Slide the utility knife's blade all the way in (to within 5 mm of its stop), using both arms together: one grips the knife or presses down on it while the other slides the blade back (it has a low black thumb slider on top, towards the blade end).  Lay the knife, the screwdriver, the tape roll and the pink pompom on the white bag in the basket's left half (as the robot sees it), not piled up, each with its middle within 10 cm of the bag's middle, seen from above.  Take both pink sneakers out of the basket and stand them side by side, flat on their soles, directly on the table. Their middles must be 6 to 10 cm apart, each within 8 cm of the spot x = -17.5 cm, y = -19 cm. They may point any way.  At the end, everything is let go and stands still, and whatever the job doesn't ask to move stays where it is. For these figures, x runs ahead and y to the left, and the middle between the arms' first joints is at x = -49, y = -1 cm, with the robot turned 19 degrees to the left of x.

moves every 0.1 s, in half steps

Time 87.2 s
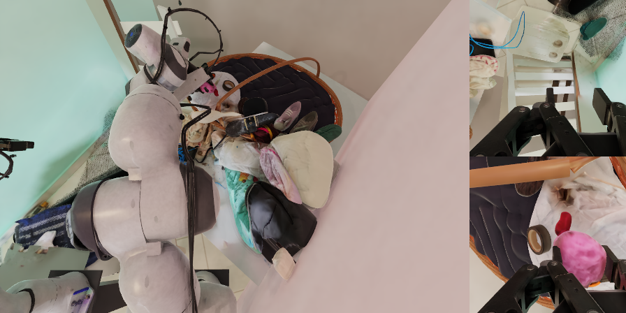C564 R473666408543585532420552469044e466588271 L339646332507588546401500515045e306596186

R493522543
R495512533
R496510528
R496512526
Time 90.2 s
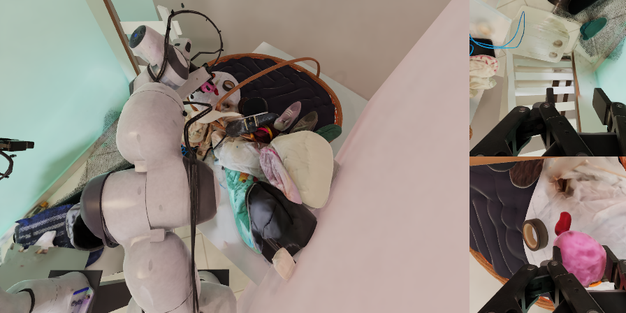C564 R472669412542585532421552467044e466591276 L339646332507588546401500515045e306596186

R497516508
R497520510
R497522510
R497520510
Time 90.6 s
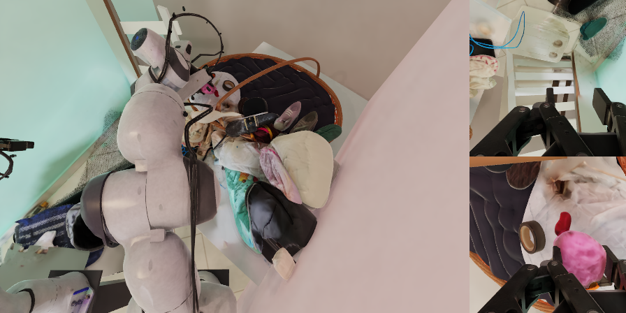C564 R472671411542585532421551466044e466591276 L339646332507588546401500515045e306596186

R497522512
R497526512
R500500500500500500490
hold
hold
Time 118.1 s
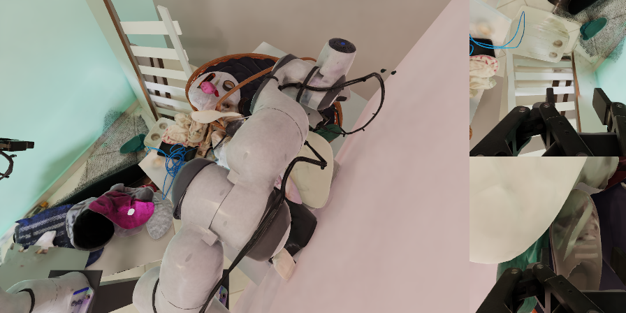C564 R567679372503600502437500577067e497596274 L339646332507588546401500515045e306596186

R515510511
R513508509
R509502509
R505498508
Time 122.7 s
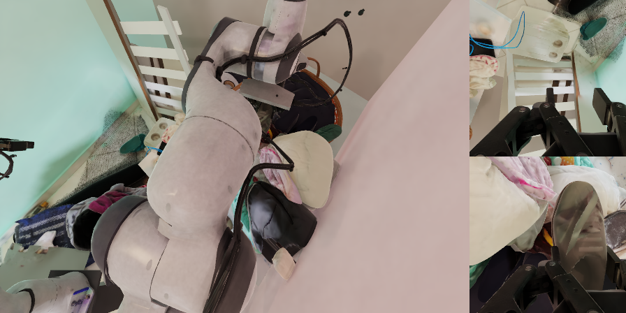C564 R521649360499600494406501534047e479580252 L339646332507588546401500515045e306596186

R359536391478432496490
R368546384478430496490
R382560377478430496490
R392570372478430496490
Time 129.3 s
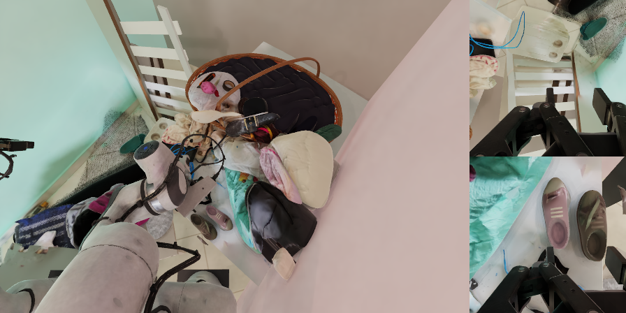C564 R468702300526595486433508426057e463577209 L339646332507588546401500515045e306596186

R489430513511502507500
R485446509507502508500
R482466503503500510500
R480480500501500510500
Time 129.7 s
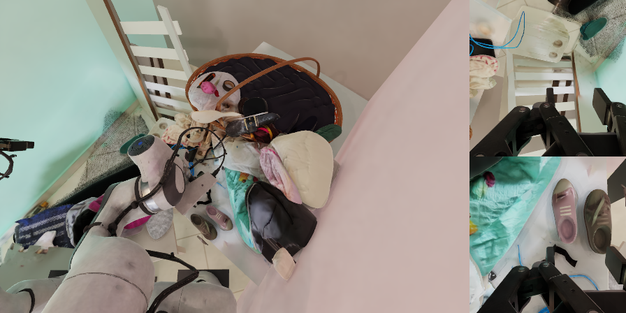C564 R469694302527596490432512428057e463579202 L339646332507588546401500515045e306596186

R480490498499500510500
R478494496499498510500
R478494496499498508500
R478494496499498508500
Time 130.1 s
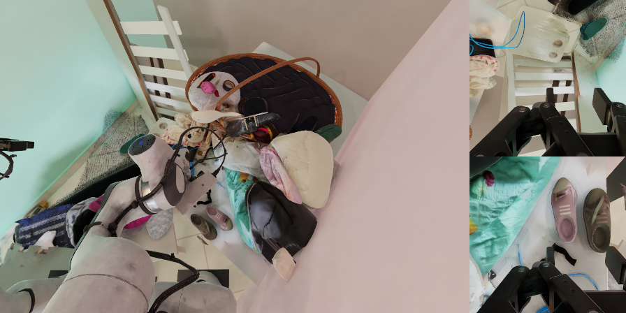C564 R469694302526596490432511428057e463579202 L339646332507588546401500515045e306596186

R480494496499498508500
R486494497
R492494499
R496498498
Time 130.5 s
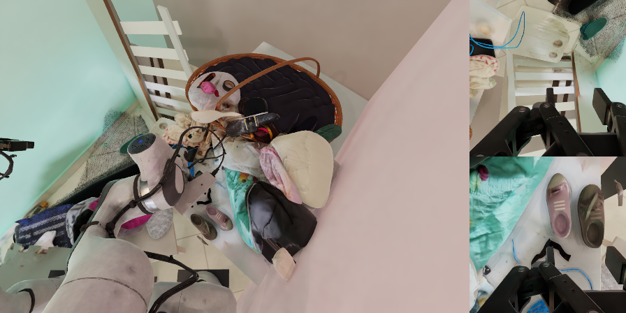C564 R467693302523597490432508427057e463579201 L339646332507588546401500515045e306596186

hold
hold
hold
hold
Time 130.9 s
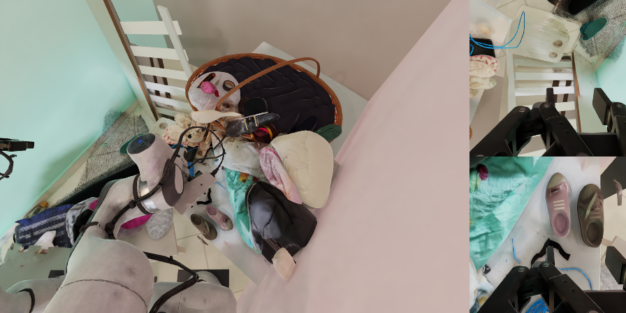C564 R466693302523597490432508427057e463579201 L339646332507588546401500515045e306596186

hold
hold
hold
hold
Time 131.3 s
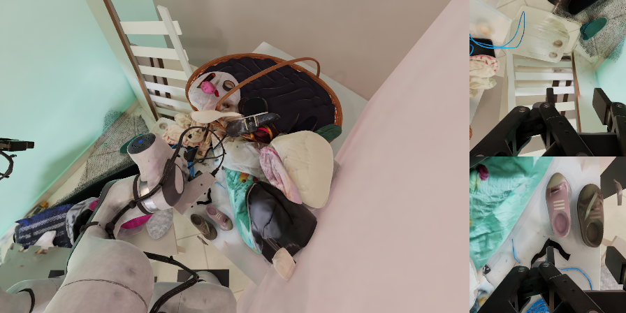C564 R466693302523597490432508427057e463579201 L339646332507588546401500515045e306596186

hold
hold
hold
hold
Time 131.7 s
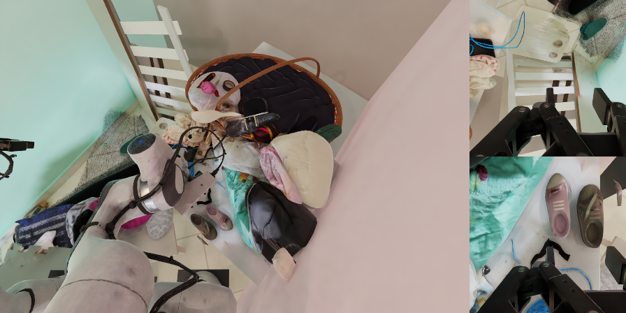C564 R467693302523597489432508427057e463579201 L339646332507588546401500515045e306596186

hold
hold
hold
hold
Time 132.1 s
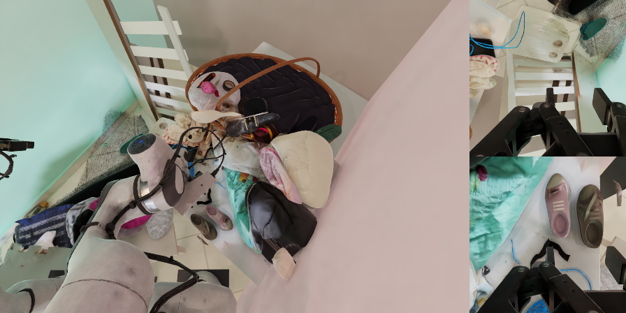C564 R467693302523597489432508427057e463579201 L339646332507588546401500515045e306596186

done
